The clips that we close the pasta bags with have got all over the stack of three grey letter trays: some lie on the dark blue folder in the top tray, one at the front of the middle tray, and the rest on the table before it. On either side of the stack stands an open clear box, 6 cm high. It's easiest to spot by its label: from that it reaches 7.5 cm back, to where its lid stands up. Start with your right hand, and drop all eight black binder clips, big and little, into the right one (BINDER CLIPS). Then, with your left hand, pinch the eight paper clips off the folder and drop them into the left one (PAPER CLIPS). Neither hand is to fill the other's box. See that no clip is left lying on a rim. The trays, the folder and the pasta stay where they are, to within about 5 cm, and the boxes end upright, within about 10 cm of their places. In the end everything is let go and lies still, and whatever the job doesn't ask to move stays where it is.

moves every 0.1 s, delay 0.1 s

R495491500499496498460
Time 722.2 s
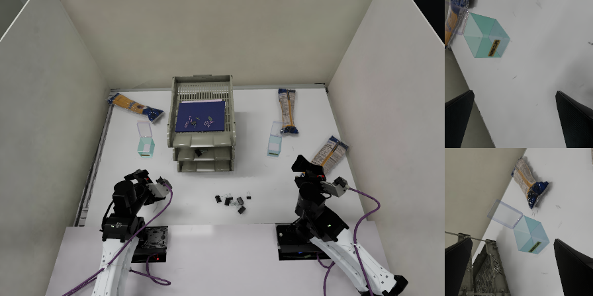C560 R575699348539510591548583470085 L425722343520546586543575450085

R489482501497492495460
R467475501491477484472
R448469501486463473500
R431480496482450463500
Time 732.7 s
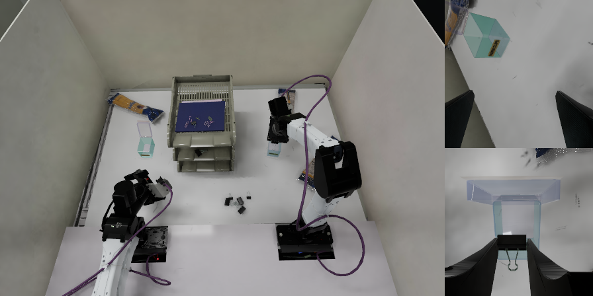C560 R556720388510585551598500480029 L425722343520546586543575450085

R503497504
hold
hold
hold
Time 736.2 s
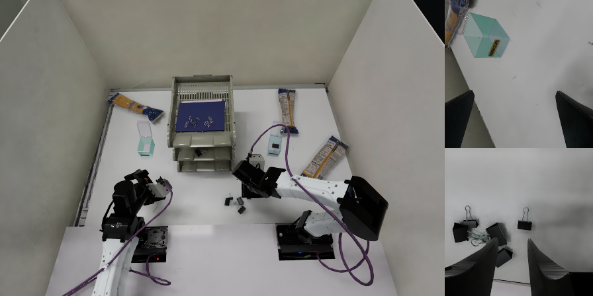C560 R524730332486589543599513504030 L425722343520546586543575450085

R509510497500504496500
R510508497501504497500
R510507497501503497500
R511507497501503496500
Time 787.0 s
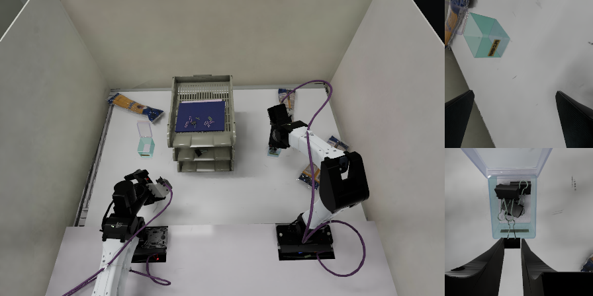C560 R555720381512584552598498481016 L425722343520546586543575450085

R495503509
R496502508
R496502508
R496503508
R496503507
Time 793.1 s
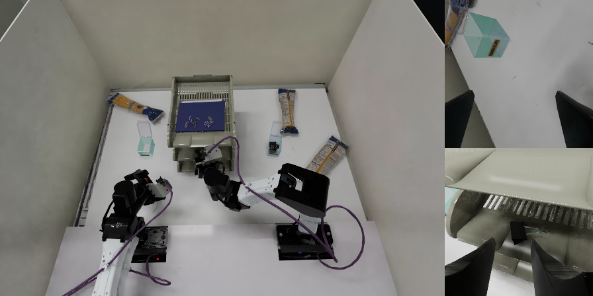C560 R477703360462507592592515536036 L425722343520546586543575450085

R494516516498502495500
R496516510498501494500
R498515504498500495500
R500512500498499496500
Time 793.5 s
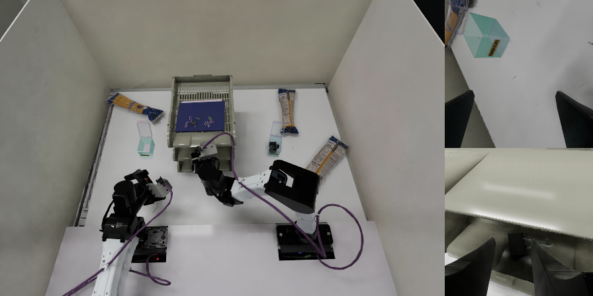C560 R475706365466509593593513533036 L425722343520546586543575450085

R500510499498499497500
R501511499498499497500
R501512499498499497500
R501513499498499497500
R501515499498499496500
R501515499498499496500
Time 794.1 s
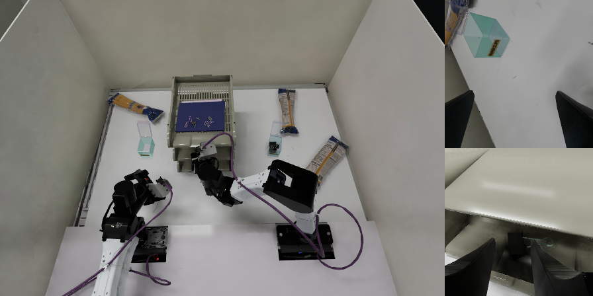C560 R474706365466509594593513533036 L425722343520546586543575450085

R501514498498499496500
R501514498498498496494
R502514498498498495494
R502514498498498495489
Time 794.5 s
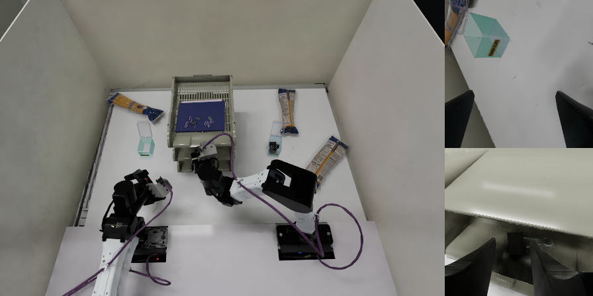C560 R474706366466508594594514532031 L425722343520546586543575450085

R502514497498498495489
R502513497498498495489
R502513497498498495489
R501512496498498496489
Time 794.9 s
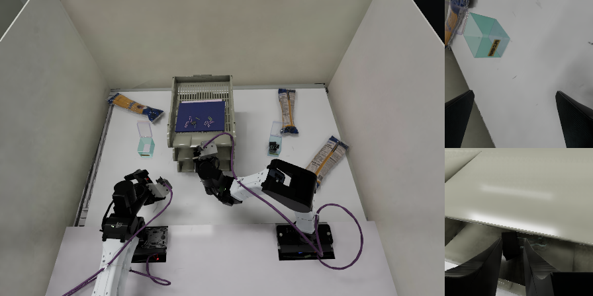C560 R475706366467508594594513532020 L425722343520546586543575450085

R501512496498498496489
R501512496498498496494
R501512496498498496494
R501505497498499496494
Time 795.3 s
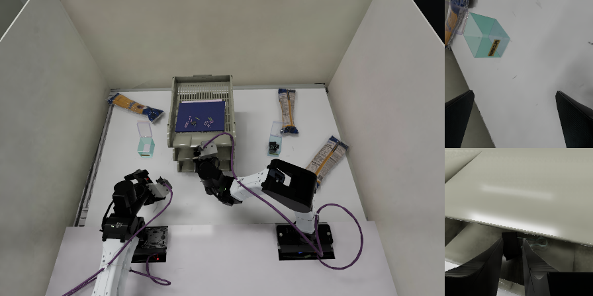C560 R475706366467508594594514532019 L425722343520546586543575450085

R501498497498499496504
R501498497498499496500
R501498497498499496500
R501498497499499497500
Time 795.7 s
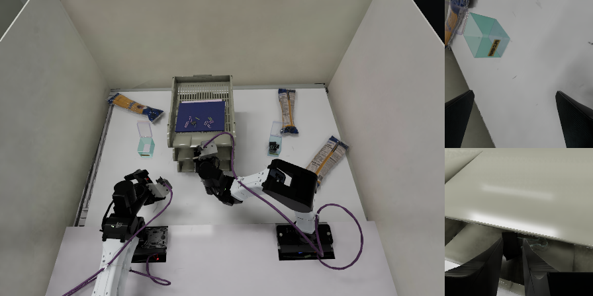C560 R475706366466509594594513533019 L425722343520546586543575450085

R501498497
R501498498
R501498498
R501498498
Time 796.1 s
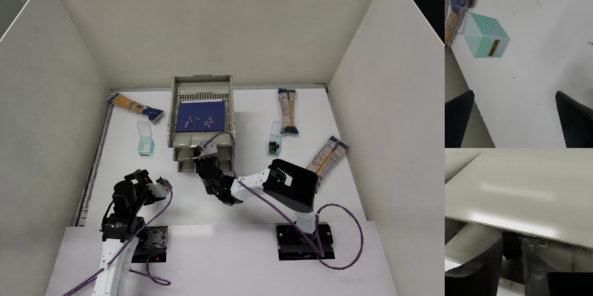C560 R475706366466509593594512533019 L425722343520546586543575450085

R501498498
hold
hold
hold
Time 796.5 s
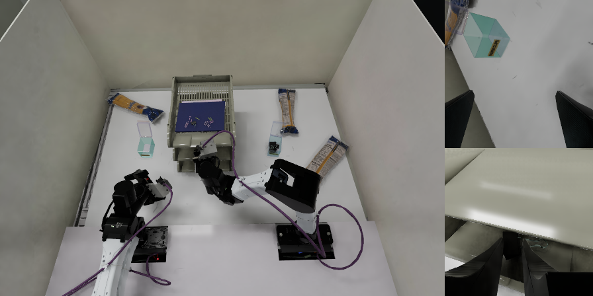C560 R475706366465511593593511534019 L425722343520546586543575450085

hold
R503492492
R506485483
R509483475
R511482471
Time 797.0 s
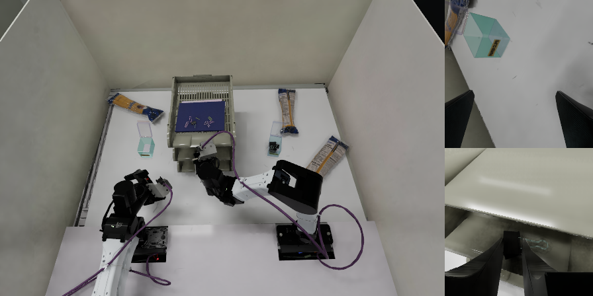C560 R476706363464513593593508535018 L425722343520546586543575450085

R511486479501503504500
R509481491502505508504
R506471503504507513500
R500500500500500500500
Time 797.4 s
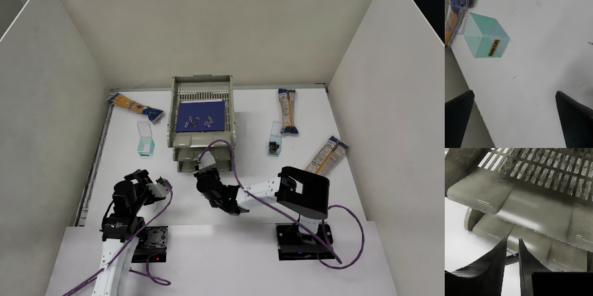C560 R479712353463521590592497539008 L425722343520546586543575450085

R500500500500500500504
R498497501
R496489504502501507500
R493482507503502510504
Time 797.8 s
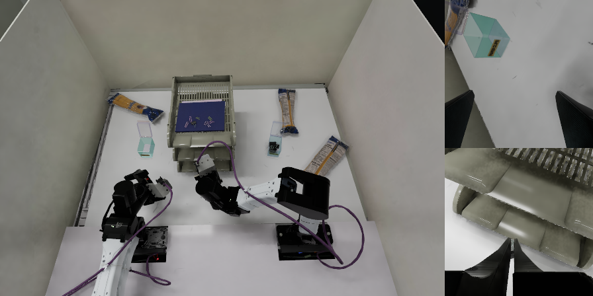C560 R481717351463528589591489541003 L425722343520546586543575450085

R492480508504503512500
R491478508504503513500
R490476508504503514504
R490476508504503514500
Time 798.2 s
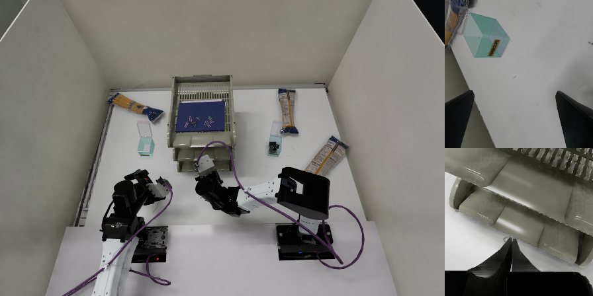C560 R481717351463529588590488541000 L425722343520546586543575450085

R491477508504503513540
R491478508504503513540
R493481507504503511537
R493483506503502509508
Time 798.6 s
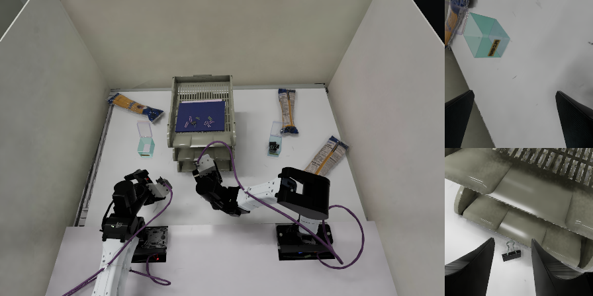C560 R480715351463526589591492541039 L425722343520546586543575450085

R495488504502501507505
R496492502501500504500
R497495502
R498497501
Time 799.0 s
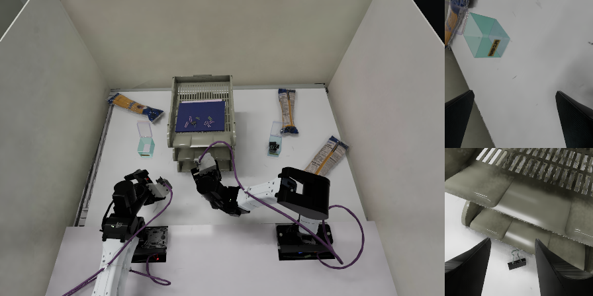C560 R479712352462522590592497539045 L425722343520546586543575450085

R499498501
hold
hold
hold
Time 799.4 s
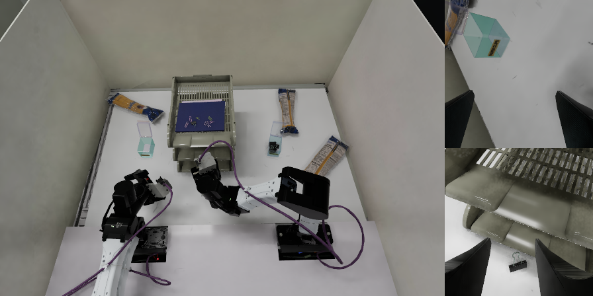C560 R479711353462521590592498539045 L425722343520546586543575450085

hold
R500506498499496502500
R501511498498493505500
R504521496497488508500
R507531494496484508500
R503540495496486504500
R496542498496489500500
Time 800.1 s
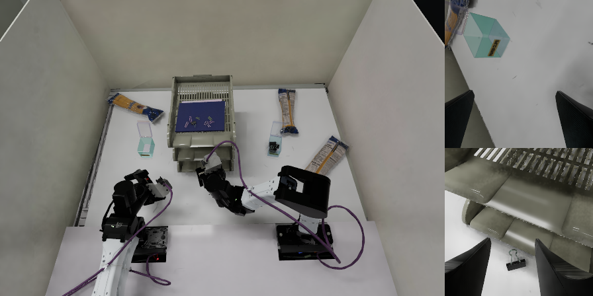C560 R481717354455521587589504545045 L425722343520546586543575450085

R492538498496493498500
R495533498497495496500
R496520497498496498500
R495511498
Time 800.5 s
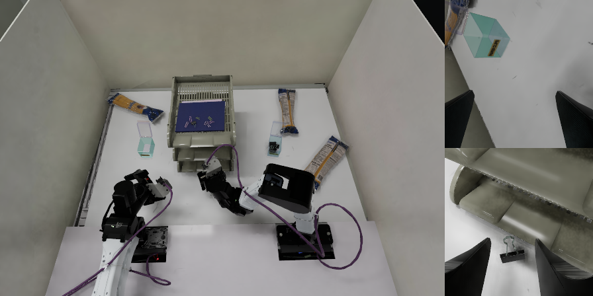C560 R481729354452527583587502550045 L425722343520546586543575450085

R495504499
R495501499
R496500499
R497500499
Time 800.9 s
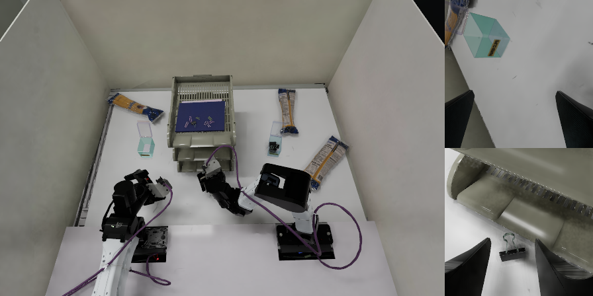C560 R480731354451527583586502550045 L425722343520546586543575450085

R497500498
R498501498
R499501499
hold
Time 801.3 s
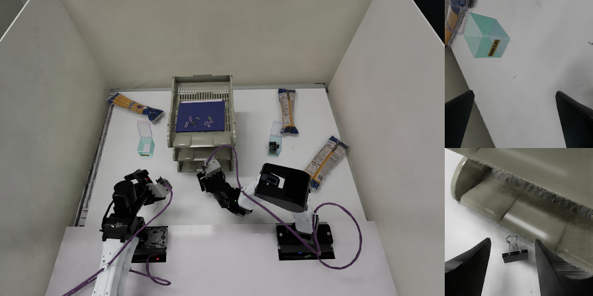C560 R479730354450527582586503551045 L425722343520546586543575450085

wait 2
R502501500
R502502500
R502502500
R502502500
R501501500
R501508500499501497500
R501514501499501495500
R501521501498501494500
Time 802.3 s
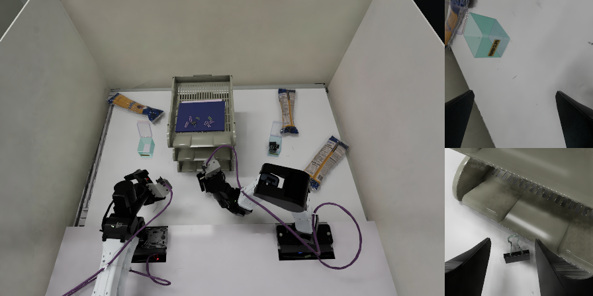C560 R479732354450528582586503552045 L425722343520546586543575450085

R500522501498501494500
R499516502499501495500
R498510502499501497500
R498505502
